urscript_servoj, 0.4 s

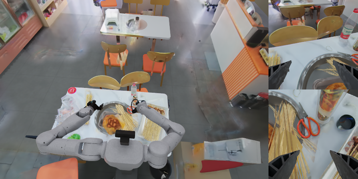R joints -38 -51 22 -102 113 55 -59, 455 -65 146, 35 17 -92, 45 -89 1, 57. L joints 75 0 -47 -116 -85 8 14, 465 309 222, 80 -19 -56, -24 -97 -1, 83. Camera -169 -43 1407, 57 2 -82, 7 -100 3
servoj([-0.6660, -0.8879, 0.3859, -1.7863, 1.9663, 0.9524, -1.0290]) # right
rq_move(78) # right
servoj([1.3013, 0.0036, -0.8126, -2.0298, -1.4833, 0.1479, 0.2444]) # left
rq_move(0) # left

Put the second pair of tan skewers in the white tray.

servoj([-0.5443, -1.0829, 0.2207, -1.5704, 1.9333, 1.0067, -0.9006]) # right
rq_move(119) # right
